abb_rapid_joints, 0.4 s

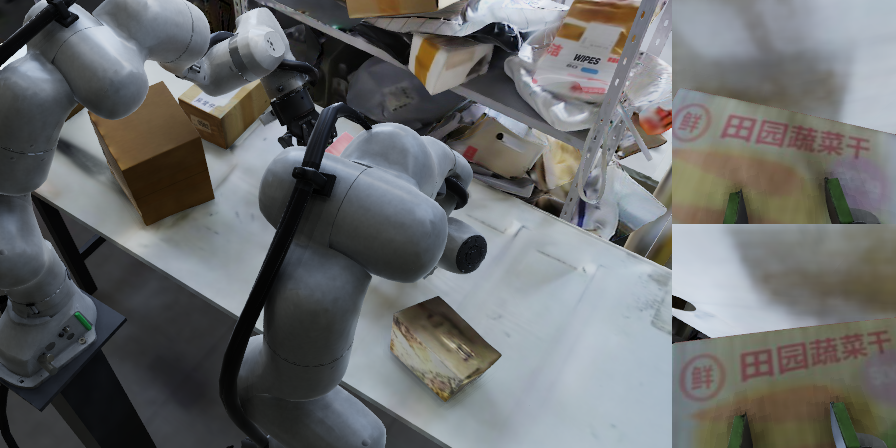R joints -5 8 9 -144 100 136 13, 511 -140 128, 40 73 -55, -91 25 -32, 51. L joints -30 29 20 -106 -58 111 -53, 555 22 133, -23 -65 -72, 96 -26 -7, 51. Camera -303 -552 1260, 51 32 -79, 54 -84 0
T_ROB_R: MoveAbsJ [-5.0,8.1,9.2,-143.5,99.9,135.9,13.0], vmax, fine, tool0;
T_ROB_R: g_MoveTo 51.5;
T_ROB_L: MoveAbsJ [-29.9,29.1,19.8,-106.2,-58.2,110.9,-53.3], vmax, fine, tool0;
T_ROB_L: g_MoveTo 51.2;

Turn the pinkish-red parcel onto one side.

T_ROB_R: MoveAbsJ [-9.0,7.6,5.7,-144.6,101.9,126.4,-6.0], vmax, fine, tool0;
T_ROB_R: g_MoveTo 50.7;
T_ROB_L: MoveAbsJ [-31.8,23.0,14.7,-115.5,-73.9,123.4,-37.9], vmax, fine, tool0;
T_ROB_L: g_MoveTo 51.3;
